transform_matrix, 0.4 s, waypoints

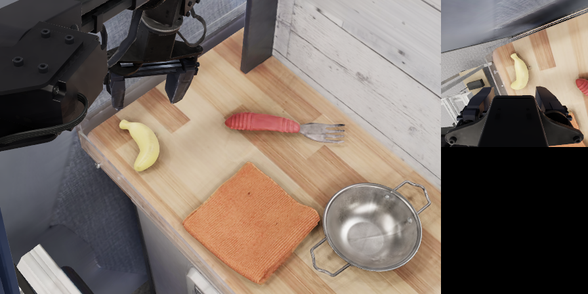R 241 180 93, -26 7 -96, 91 -33 -27, 52. Camera 36 -176 605, 36 42 -84, 76 -65 0
matrix: 0.334 0.907 -0.258 0.241 0.942 -0.328 0.069 0.180 -0.022 -0.266 -0.964 0.093; gripper: 0.052

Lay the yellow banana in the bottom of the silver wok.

matrix: 0.276 0.922 -0.272 0.245 0.961 -0.267 0.070 0.188 -0.008 -0.281 -0.960 0.075
